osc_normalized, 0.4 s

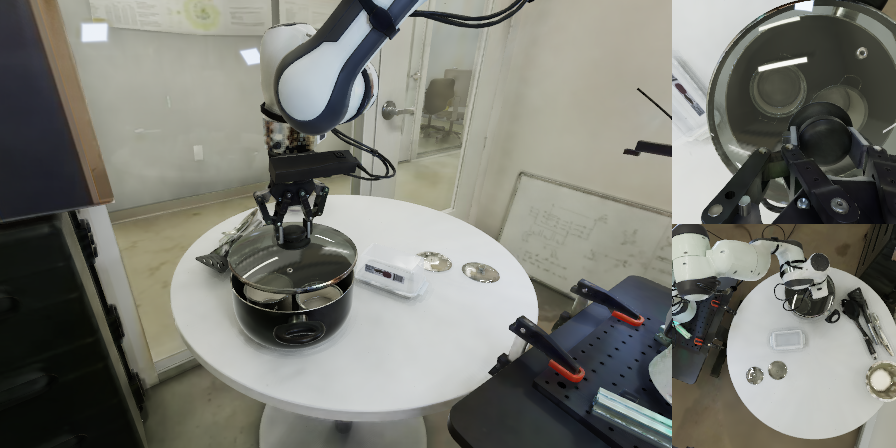R 551 294 189, 0 1 -100, 15 99 1, 48. Camera 33 553 502, 74 -51 -45, -55 -83 3

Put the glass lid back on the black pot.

[0.003, -0.003, -0.117, 0.000, 0.000, 0.000, 0.84]
